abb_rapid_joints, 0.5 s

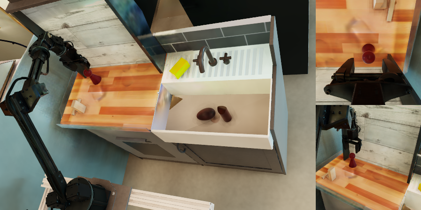R joints 27 50 -39 1 77 24, 415 213 189, 2 1 -100, -5 100 0, 55. Camera 21 -500 792, 34 49 -80, 23 -87 -43
MoveAbsJ [27.0,50.0,-39.3,0.9,77.1,24.2], vmax, fine, tool0;
g_MoveTo 55.1;

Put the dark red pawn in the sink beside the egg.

MoveAbsJ [27.0,53.7,-35.5,0.9,70.0,23.2], vmax, fine, tool0;
g_MoveTo 54.8;
